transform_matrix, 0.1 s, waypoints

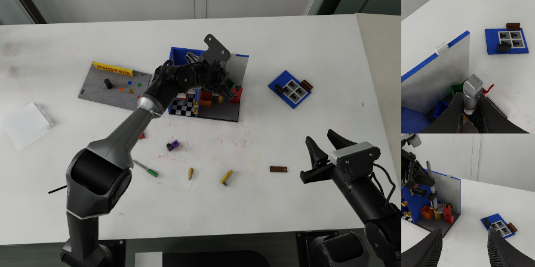R 223 -231 306, 89 26 -37, 28 -96 0, 44. L 457 -42 191, 45 -56 -70, -78 -63 0, 12. Camera 4 38 957, 35 -2 -94, -3 -100 1
right matrix: 0.354 0.283 0.891 0.223 0.108 -0.959 0.262 -0.231 0.929 0.003 -0.370 0.306; gripper: 0.044
left matrix: 0.438 -0.776 0.455 0.457 -0.541 -0.631 -0.556 -0.042 0.718 -0.003 -0.696 0.191; gripper: 0.012

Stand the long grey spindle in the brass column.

right matrix: 0.361 0.281 0.889 0.222 0.104 -0.960 0.261 -0.231 0.927 -0.002 -0.375 0.306; gripper: 0.045
left matrix: 0.433 -0.776 0.459 0.458 -0.535 -0.631 -0.562 -0.042 0.726 -0.002 -0.688 0.191; gripper: 0.000
